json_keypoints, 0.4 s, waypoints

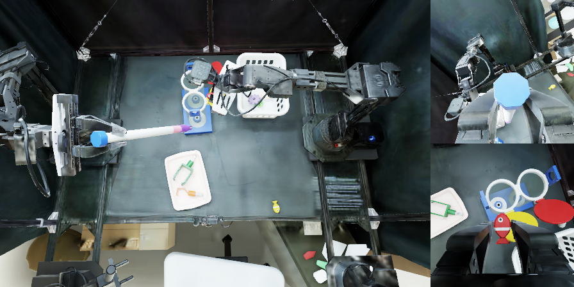R 56 -4 296, 24 44 -87, 95 -30 11, 23. L -161 172 548, -4 -99 -12, -87 10 -48, 14. Camera -320 -10 1021, 29 0 -96, -1 -100 0
{"right": {"points": [27.0, -56.2, 400.4, 35.3, 2.5, 293.9, 76.0, -10.2, 298.7]}, "left": {"points": [-156.1, 291.2, 563.0, -176.1, 173.9, 540.0, -146.5, 170.5, 556.2]}}

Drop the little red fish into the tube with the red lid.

{"right": {"points": [111.9, 17.4, 360.9, 156.7, 65.3, 259.9, 171.2, 51.6, 261.7]}, "left": {"points": [-156.2, 291.0, 562.7, -170.1, 173.0, 543.2, -152.6, 171.1, 552.7]}}
